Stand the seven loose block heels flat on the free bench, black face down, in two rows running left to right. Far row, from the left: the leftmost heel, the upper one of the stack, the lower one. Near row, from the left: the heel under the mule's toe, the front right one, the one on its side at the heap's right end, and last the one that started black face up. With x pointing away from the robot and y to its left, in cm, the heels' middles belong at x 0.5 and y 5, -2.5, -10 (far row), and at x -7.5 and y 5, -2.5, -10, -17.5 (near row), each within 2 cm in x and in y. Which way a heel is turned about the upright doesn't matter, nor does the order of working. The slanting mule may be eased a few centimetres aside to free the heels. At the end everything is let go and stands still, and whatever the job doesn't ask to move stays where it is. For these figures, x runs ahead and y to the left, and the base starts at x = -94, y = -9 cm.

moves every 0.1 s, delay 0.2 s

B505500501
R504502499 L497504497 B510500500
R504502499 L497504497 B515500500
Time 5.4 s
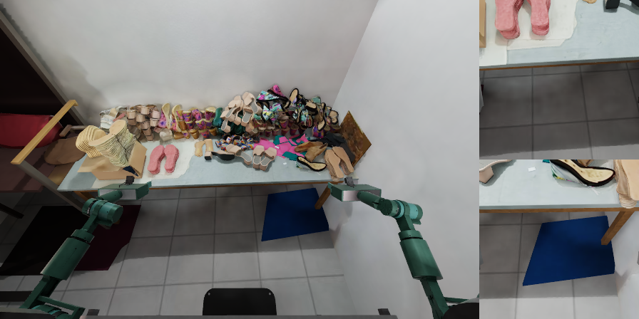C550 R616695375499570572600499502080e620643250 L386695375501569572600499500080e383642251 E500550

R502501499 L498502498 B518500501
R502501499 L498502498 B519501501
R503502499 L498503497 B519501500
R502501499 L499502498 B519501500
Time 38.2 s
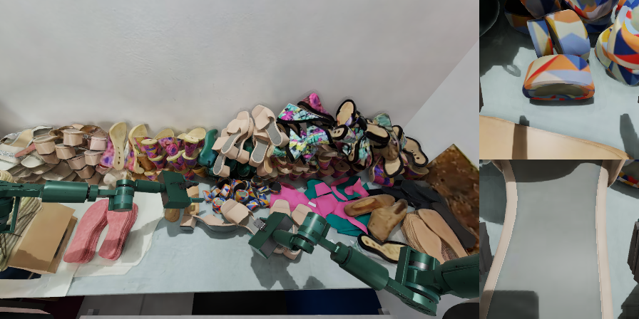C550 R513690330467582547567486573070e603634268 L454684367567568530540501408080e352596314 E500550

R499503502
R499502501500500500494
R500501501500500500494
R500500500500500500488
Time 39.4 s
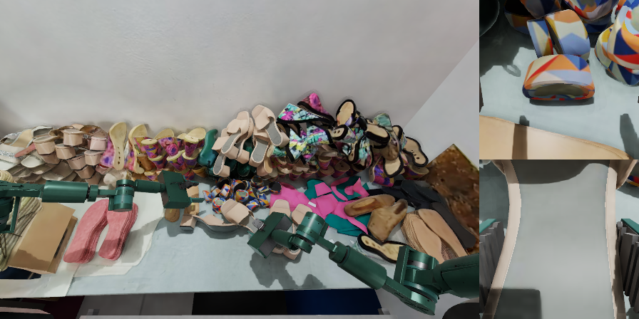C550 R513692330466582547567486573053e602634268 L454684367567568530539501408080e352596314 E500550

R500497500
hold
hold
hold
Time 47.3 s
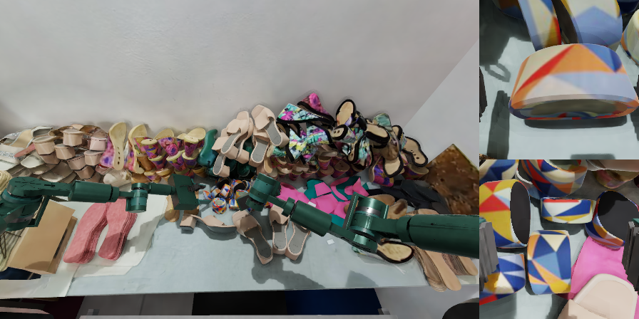C549 R520679365515579560590465524064e574617296 L460697371566569529538502408075e365599318 E500550

L500500500500500500490
L500500500500500500490
L500501500500500500490
L500501499500500500490
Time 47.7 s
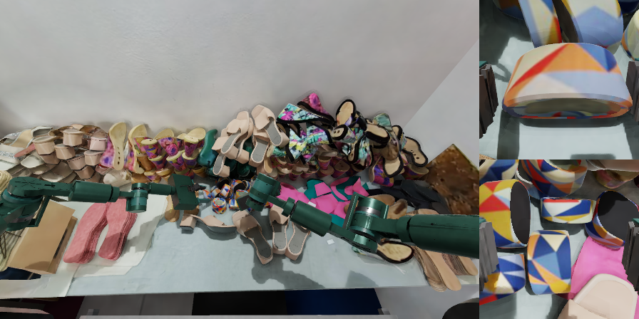C549 R520679365515579560590465524064e574617296 L460697371566569529538502408063e365599318 E500550

L500500500500500499490
L500500500500500500495
L500500500500500500495
L500495500500500500495
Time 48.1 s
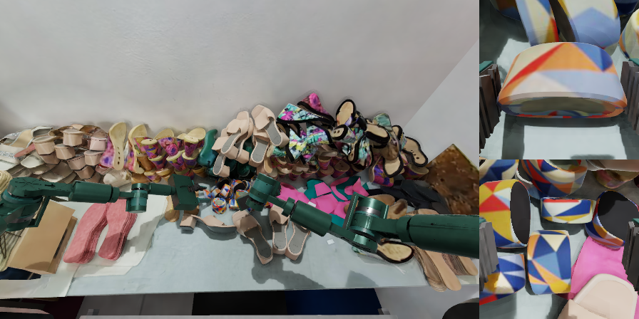C549 R520679365515579560590465524064e574617296 L460697371567568529538502408059e365599318 E500550

L500488500500500500505
L500487498
L500487497
L500488495
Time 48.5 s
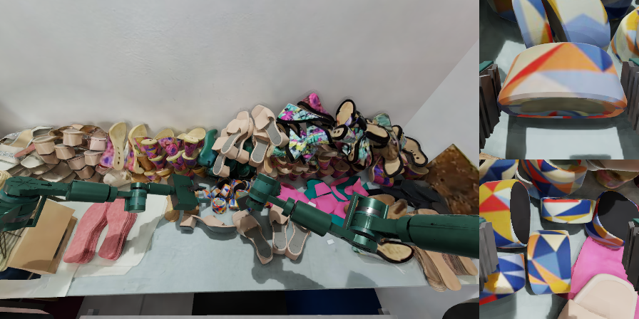C549 R520679365515579560590465524064e574617296 L460695370567569529538501408059e363599317 E500550

L500487495
L500488495
L500491497
L500496499
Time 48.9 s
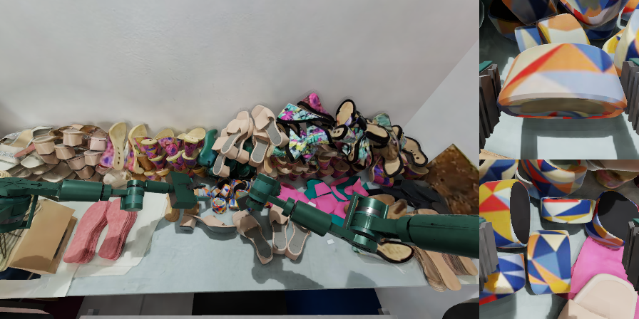C550 R520679365515579560590465524064e574617296 L460689368567569529538501408059e359598316 E500550

hold
hold
hold
L499500500499499500500e499500500
